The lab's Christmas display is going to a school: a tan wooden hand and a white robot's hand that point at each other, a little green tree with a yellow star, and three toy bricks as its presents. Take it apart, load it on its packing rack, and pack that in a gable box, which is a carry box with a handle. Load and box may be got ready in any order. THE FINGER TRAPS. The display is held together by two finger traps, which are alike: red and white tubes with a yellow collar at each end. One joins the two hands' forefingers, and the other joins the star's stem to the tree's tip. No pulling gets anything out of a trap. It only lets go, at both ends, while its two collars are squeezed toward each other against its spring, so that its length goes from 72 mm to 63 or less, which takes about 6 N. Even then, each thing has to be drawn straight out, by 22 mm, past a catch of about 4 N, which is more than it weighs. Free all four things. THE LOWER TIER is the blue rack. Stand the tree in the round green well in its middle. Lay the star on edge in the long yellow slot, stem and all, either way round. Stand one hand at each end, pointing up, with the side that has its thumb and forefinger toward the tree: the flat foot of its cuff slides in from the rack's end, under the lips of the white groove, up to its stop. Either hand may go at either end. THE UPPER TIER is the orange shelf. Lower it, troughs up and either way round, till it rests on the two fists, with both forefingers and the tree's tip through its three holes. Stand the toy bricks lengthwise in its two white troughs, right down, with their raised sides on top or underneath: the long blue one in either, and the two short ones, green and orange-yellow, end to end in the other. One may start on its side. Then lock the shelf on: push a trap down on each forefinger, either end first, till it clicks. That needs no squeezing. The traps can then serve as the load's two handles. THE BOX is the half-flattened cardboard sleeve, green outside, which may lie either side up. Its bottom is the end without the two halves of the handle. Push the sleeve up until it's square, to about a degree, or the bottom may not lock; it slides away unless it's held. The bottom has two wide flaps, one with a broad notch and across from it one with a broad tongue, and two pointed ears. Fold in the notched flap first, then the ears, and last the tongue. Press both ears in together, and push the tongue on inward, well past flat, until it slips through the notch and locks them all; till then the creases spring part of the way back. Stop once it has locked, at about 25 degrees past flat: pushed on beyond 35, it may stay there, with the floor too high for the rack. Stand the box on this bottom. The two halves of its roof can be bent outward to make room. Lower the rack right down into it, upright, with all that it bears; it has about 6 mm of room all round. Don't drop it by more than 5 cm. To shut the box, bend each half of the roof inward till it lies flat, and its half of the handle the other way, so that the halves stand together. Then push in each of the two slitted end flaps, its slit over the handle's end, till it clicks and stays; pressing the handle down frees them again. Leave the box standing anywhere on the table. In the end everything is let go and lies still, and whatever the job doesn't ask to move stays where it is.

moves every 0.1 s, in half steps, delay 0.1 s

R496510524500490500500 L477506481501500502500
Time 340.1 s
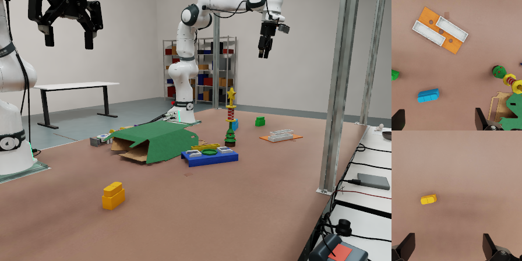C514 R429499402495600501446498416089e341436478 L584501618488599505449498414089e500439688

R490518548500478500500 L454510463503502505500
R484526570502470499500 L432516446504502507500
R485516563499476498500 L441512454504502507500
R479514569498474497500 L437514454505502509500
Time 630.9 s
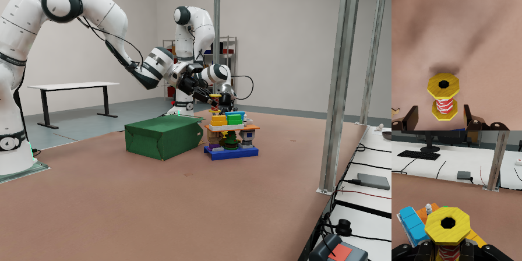C514 R520547539580550467461500408029e380457507 L537588614500583445600500499062e492437687

R525504503496504493490
R525500503498504492490
R525492503498506492490
R525488503498506492490
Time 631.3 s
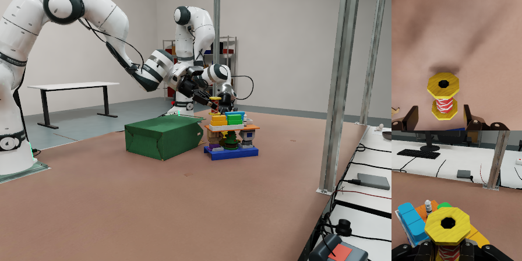C514 R520549539580550466461500408029e381458508 L537588614499583445600500499062e492437687

R525486503498504492490
R524486502498504492490
R523486503498504492490
R523486503498504492490
R523486503498504492490
R523486503498504492490
R523486503496504493490
R523486503496504493490
R523486503496504493490
R523486503496504493490
R523486503496504493490
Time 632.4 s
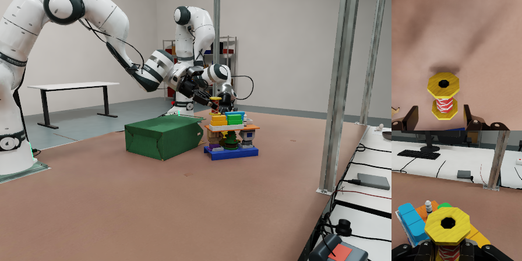C514 R520549539580550466461500408029e381458508 L537587614499583444600500499062e492437687

R521490504497504495490
R515494502
R508500502
R503500498
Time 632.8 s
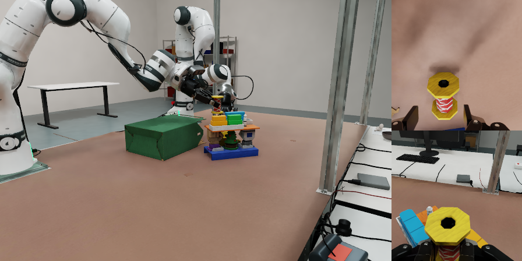C514 R523548540581547465460500408029e382459509 L537587614499583444600500499062e492437687

R502500496
R502498496
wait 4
R504504495
R507508493
R507514493
R507518496
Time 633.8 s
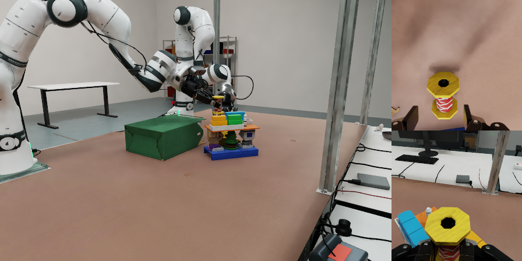C514 R524548539580547464459499409029e382460509 L537587614500583444600500499062e492437687

R504514500
R503508501
hold
hold
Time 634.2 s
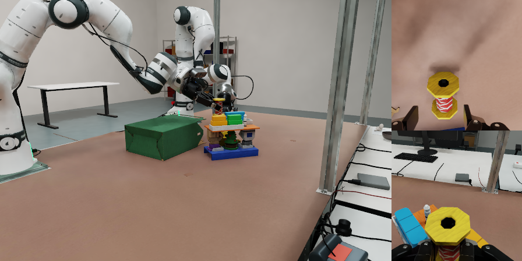C514 R524550539580547464459499409029e383461509 L537587614500583444600500499062e492437687

hold
hold
hold
hold
hold
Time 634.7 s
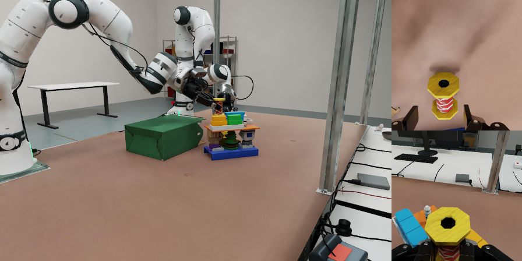C514 R524550539580547464459499409029e383461509 L537587614500583444600500499062e492437687

R501504502
R501510502
R502514503
R502520503
R502522503
R503522501
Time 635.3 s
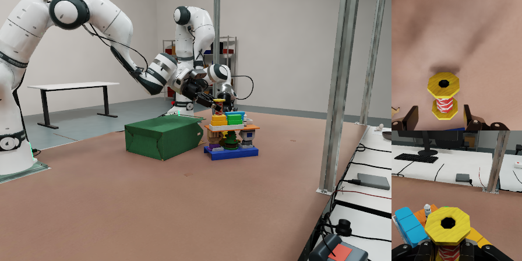C514 R524551539581547464459500409029e384462509 L537587614499583444600500499062e492437687

R503524501
R503524501
R503522501
R503526501
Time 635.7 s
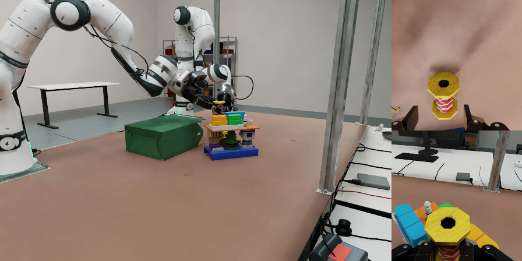C514 R524553539581547464460500409029e385463510 L537587614500583444600500499062e492437687

R500532500
R500536500
R500538500
R499542498
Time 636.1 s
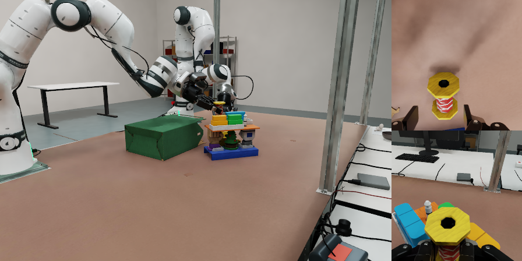C514 R525554539581546464460500408029e385463510 L537587614500583444600500499062e492437687

R499544498
R499550498
R499556498
R499560498
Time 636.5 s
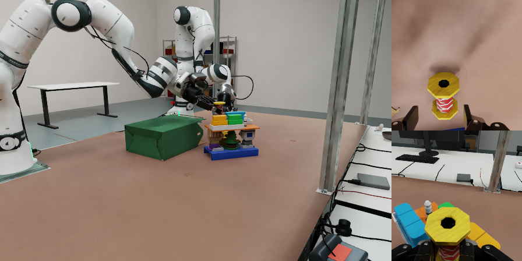C514 R525554539582545464460500408029e385463510 L537587614500583444600500499062e492437687

R499564498503502505490
R499570498504502507490
R500500500500500500490
hold
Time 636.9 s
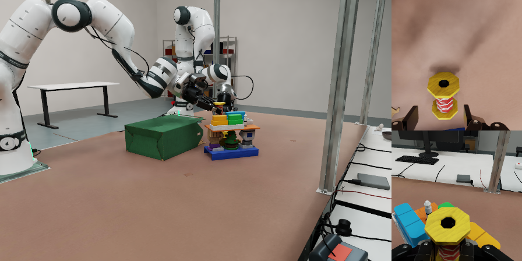C514 R525554539582545464459500409029e385464510 L537587614500583444600500499062e492437687

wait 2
R496506498501500506490
R493510497504500514490
R493518497504500514490
R493524497504500514490
R493530497503500512490
R492538498503500512490
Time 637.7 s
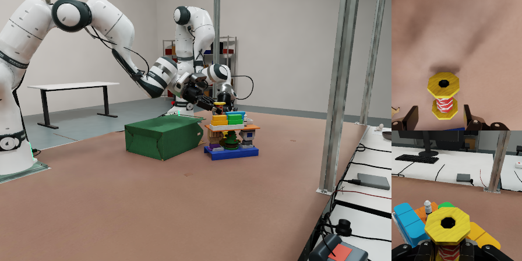C514 R525555539581545464460500409029e385464510 L537587614500583444600500499062e492437687

R492544498503500512490
R492552498503500512490
R492558498503500512490
R492564498503500512490
R492566498503500512490
R492572498503500512490
R492576498503500512490
R492578498503500512490
R492578498503500512490
R492576498503500512490
R492576498503500512490
R492574498503500512490
R492574498503500512490
R491574496505500511490
R491572496505500511490
R492572498505500511490
R492572498505500511490
R492570498505500511490
R493540497505500511490 L501514490
R495510499505500511490 L500528481
R496502498505500511490 L501530478
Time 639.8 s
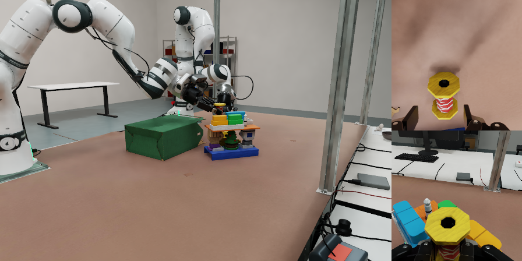C514 R525556539581546464459500409029e386464510 L537587614500583444600500500062e492437687

R496502498505500511490 L504546472
R496502498504500510490 L508558467504504500500
R495502499504500510514 L511566465505504501500
R495502499504500510510 L511568465505504501500
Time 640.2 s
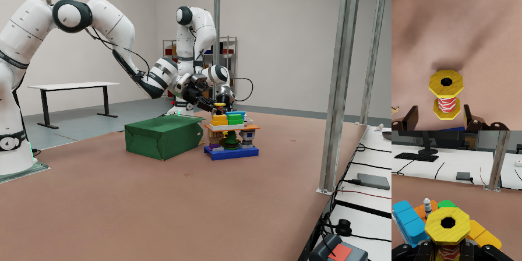C514 R525556539581546464459500409029e386464510 L536590611500582443600499500062e496439685

R495502499504500510510 L511562472505502501500
R495504499504500510500 L511556479505502501500
R469492510502500511500 L508544486507502500500
R446476519501500509500 L506536491507502500500
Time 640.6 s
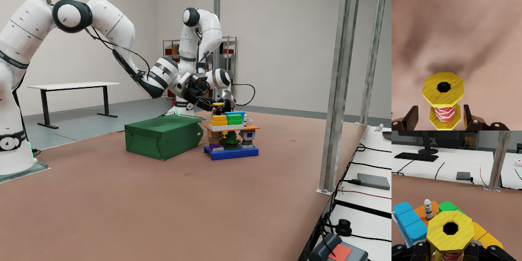C514 R525555539581547464459500409039e385464510 L536595607499582443600500499062e505442682

R422462529502500508500 L506530494507502500500
R425464523500500507500 L505526497
R411458508499498510500 L506524499
R401456499498494515500 L507524500
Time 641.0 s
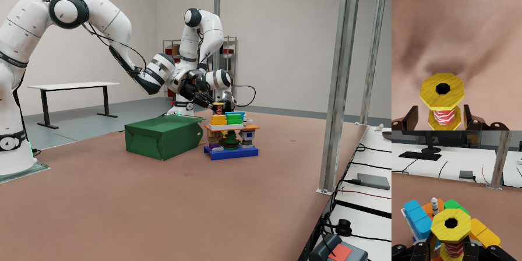C514 R520551544581548466461501408039e382460510 L536596606499582443600500499062e507443680

R413466492498496515500 L505524501
R409466478498490520500 L505524501
R408468465500484523500 L505524501
R404470453501480528500 L505524501
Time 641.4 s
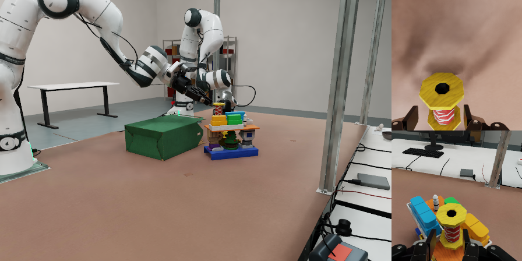C514 R512545545580552469465499407039e374452508 L537596606499582443600500499062e507443680

R399466447500478531500 L505524501
R397462446500478531500 L503524498504502500460
R393462451500478531500 L501520497503502501460
R393462455501478528500 L501514497501500502460
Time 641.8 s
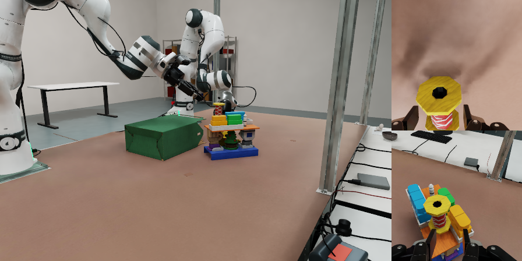C514 R502540538575563478476495403039e364444501 L537598606499583445600500498053e509444680

R394464457501476528500 L502506499500500500460
R394464457500476526500 L501502502500500500471
R396464456500476526500 L499502503500500500471
R396464456500476526500 L499502503500500500471
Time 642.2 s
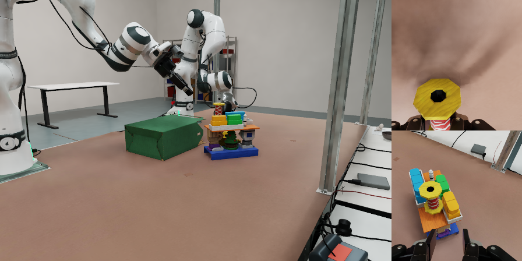C514 R491534532568573488489494401039e352438497 L537599605499584445600500498029e511445679

R397464458500476526500 L499502503
R401466460499478522500 L501472502
R405468460499480522500 L501442502499502498490
R418476466499484517500 L501430502
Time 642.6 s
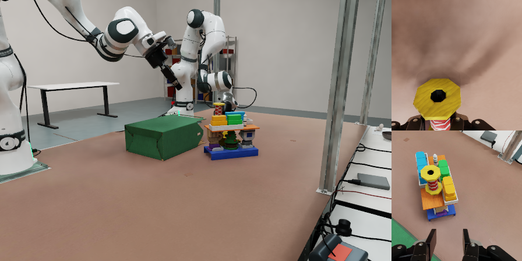C514 R480528527559581496502493400039e339435496 L537598605498584445600501498029e510445679

R415476468499482522500 L503424501498512489490
R410474468500480523500 L499426503497524480490
R404470465502478527500 L496436500494534475490
R401466464502476527500 L494444494493540474490
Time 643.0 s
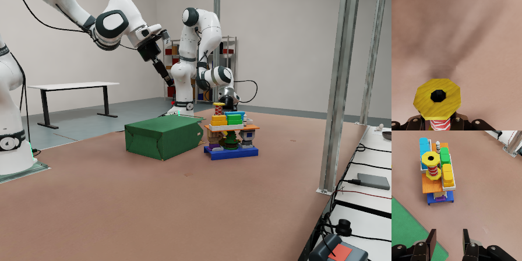C514 R472524521551586500511493401039e329434493 L539590602499583444599495491029e504441682

R399464465502476527500 L494450490492544472490
R399464468505474527500 L495452489492546472490
R398466471505474527500 L494454487491548470490
R402464473505474527500 L495454484491548470490
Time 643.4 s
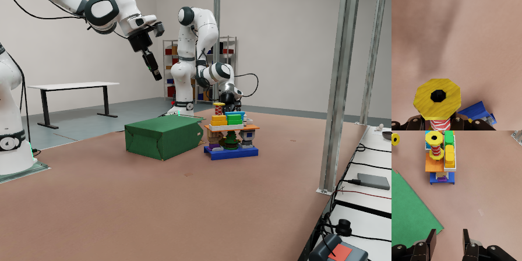C514 R460519514540592504523494403039e320434489 L540584599499581442594480472029e498439684

R427474488505480520500 L497452483493548469490
R453482503507486512500 L498452482493548469490
R472494515507492507500 L499450479492546467490
R480502517507494507500 L499450479491546466490
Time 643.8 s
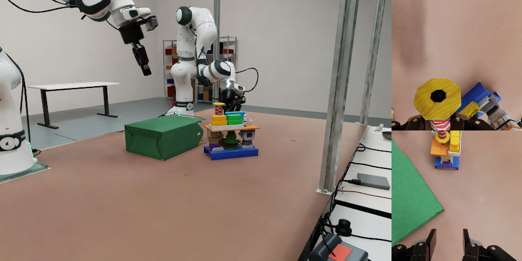C514 R452514509532594507531496405039e314434487 L541579595498579439581465452029e495438685

R480502517506496506500 L498450478491546466490
R483502515506496506500 L498450478492546467490
R483502515506496506500 L498452478492546467490
R483502515506496506500 L498452478492546467490
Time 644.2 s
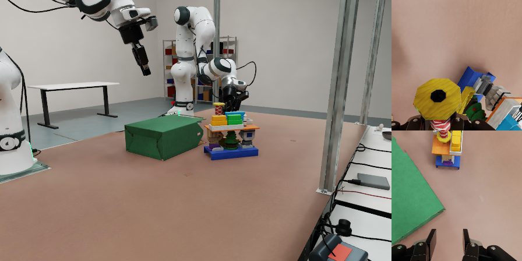C514 R452515510532595507531496405039e314434486 L541574591498577436561450439029e492438685

R483502515506496506500 L498452478491546466490
R483502515506496506500 L499452479491546466490
R486500511505496504500 L499452479491544466490
R491498505 L501452478491544466490
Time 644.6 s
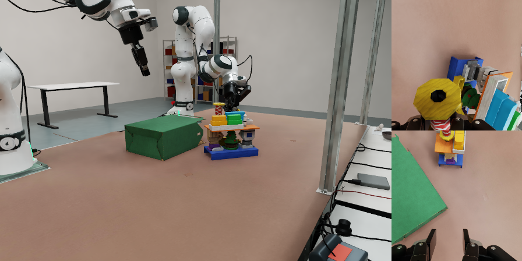C514 R451515511530595509532498405039e314434486 L542568586497574433537439430029e490437686

R494496501 L502452480491544466490
R496494500 L502452480493544465490
R496494500 L502452480493542465490
R496494500 L503454482491542463490
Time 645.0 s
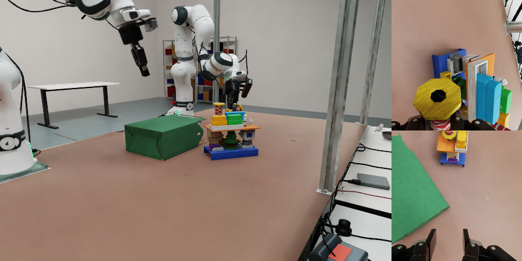C514 R450515511529595509533499406039e314434486 L543563582497572431511431428029e489437687

R496496500 L500454481490542464490
R496496500 L500454481493544465490
R496496500 L500454481491542463490
R496496500 L503452482491542463490
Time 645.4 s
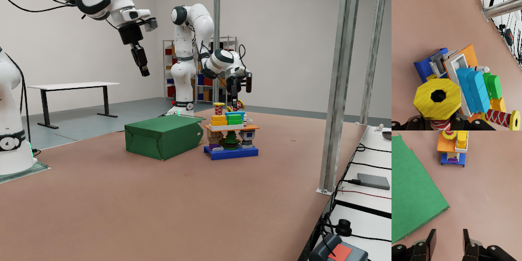C514 R450515511529595510533499406039e313434486 L544558577496569428483429432029e488437687

R496496500 L501454483490540461490
R497496499 L501454483491540463490
L501454483491540463490
L502454480490540461490
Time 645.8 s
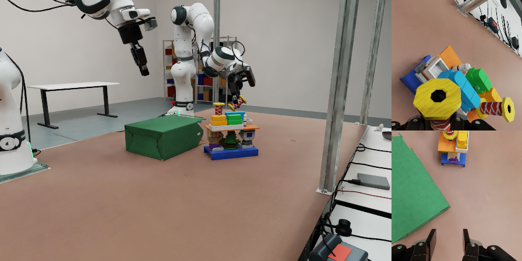C514 R450515511529595510533500406039e313434486 L545553573495567426457431441029e488437687

L503456477490540461490
L502458476492540460490
L502460468492540460490
L501462464492538460490
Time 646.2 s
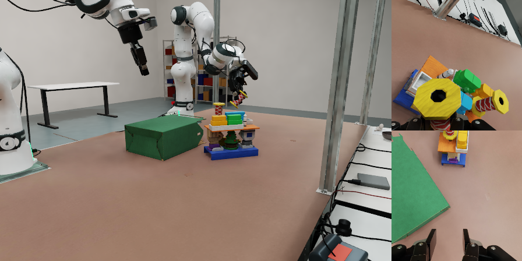C514 R450515511529595510533500406039e313434486 L546547569495564423434440455029e488437687

L500466458490538461490
L500472451490538461490
L503478444492538460490
L506482438492536460490
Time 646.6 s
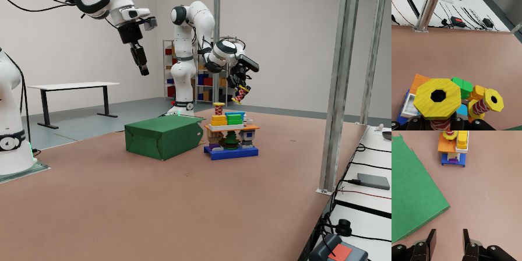C514 R450515511529595510533500406039e313434486 L547541563495561421416455471029e489437686

L509484434492536460490
L509486431492536460490
L509484431492536460490
L511484430492534460490
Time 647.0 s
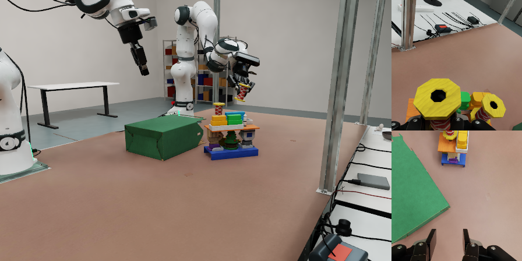C514 R450515511529595510533500406039e313434486 L548538554493558419404473489029e494438684

L511490434492532460490
L510496435493530462490
L506518449494524471490
L504536460496518479490
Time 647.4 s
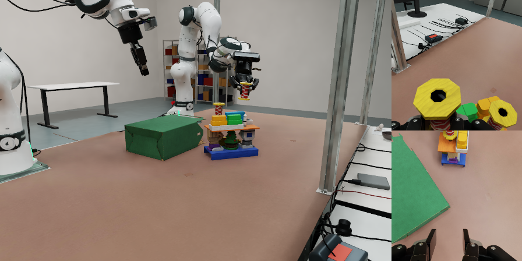C514 R450515511529595510533500406039e313434486 L549536545492555417400492505029e501441681

L503536475497512488490
L503536482499506494490
L502528487e520514483
L500520488e512510485
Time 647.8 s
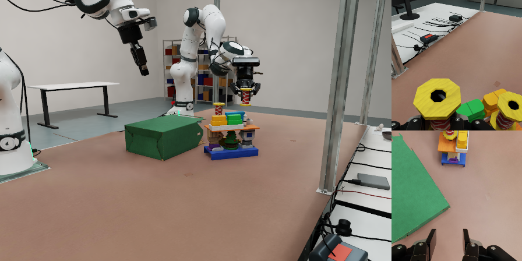C514 R450515511529595510533500406039e313434486 L550543542490556417401499511029e507444678

L498516489
L499514491
L500512493
L503514493
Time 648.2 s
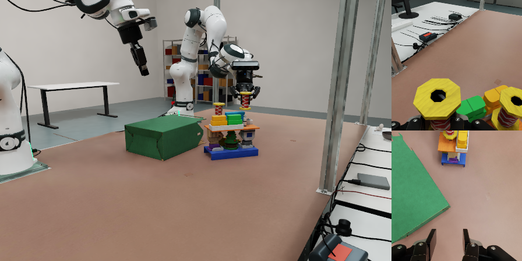C514 R450515511529595510533500406039e313434486 L549546542490556417401500512029e508445676

L503514493
L505510492
L503504493
L503498493
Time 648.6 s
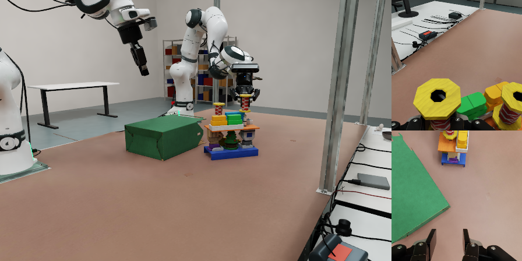C514 R450515511529595510533500406039e313434486 L549549542490556417401500512029e510446675

L503496493
L503494493
L503494493
L501494495
L501496495
L501496495
L501496495
L501496495
L501496495
L501496495
L502498496
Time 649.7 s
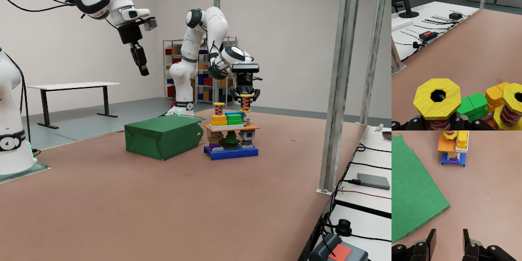C514 R450515511529595510533500406039e313434486 L550548541490555417401500512029e510446675

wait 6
L497502499
L496506500503502501490
L496512500
L497520502
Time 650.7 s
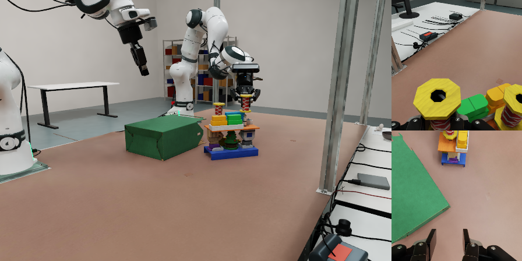C514 R450515511529595510533500406039e313434486 L550549541490555417401500512029e510447675

L498524501
L501526502
L500526500
L500526500
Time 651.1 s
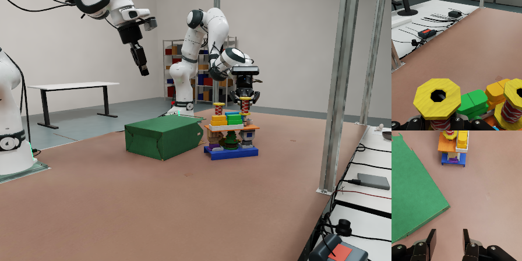C514 R450515511529595510533500406039e313434486 L549552541490556418401499512029e512448674

L500524500
L498524501
L498526504501500502490
L499528505
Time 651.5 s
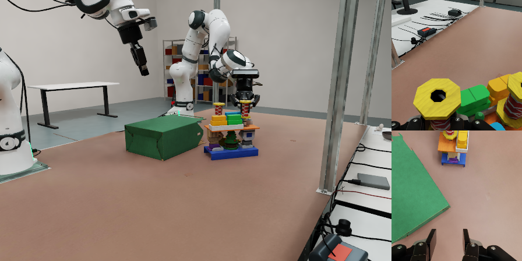C514 R450515511529595510533500406039e313434486 L549555541490555417401499512029e514449673

L497532507504500502490
L495534508
L497532507
L496538509505500501490
